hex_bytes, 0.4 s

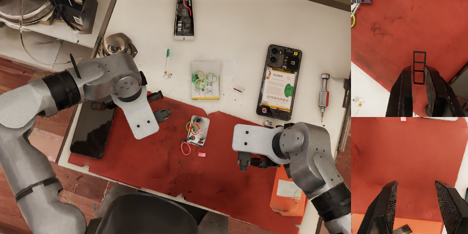R 150 867 101, -38 92 4, 15 1 99, 39. L -74 882 169, 11 96 -25, -91 -1 -41, 12. Camera 932, 0 98 19, 100 0 0

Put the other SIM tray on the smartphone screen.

BD6953A107F873681D83B5C7B007DC86680767AFFF
